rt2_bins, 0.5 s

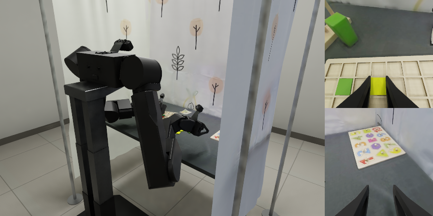R 332 -300 114, 82 -34 -45, -39 -92 0, 38. L 575 184 21, 74 30 -60, 31 -95 -10, 23. Camera -559 -776 589, 72 60 -34, 64 -77 0

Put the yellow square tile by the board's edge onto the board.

0 128 128 128 128 128 128 157 127 126 129 128 128 128 212
